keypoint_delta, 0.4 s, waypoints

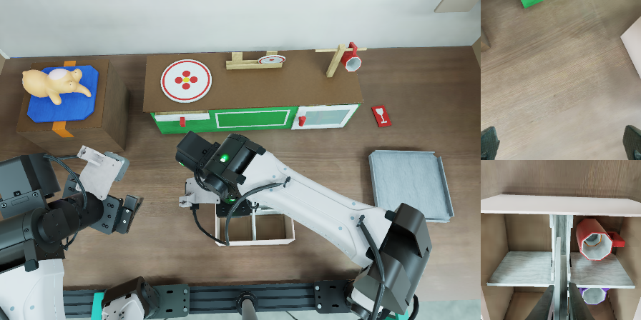R -13 634 144, -1 100 1, -4 -1 100, 6. L -239 561 137, 18 87 47, 93 1 -37, 84. Camera 791, 0 94 35, 100 0 0

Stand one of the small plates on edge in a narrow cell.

R503542498499500510500500497 L500500500504500499496501502
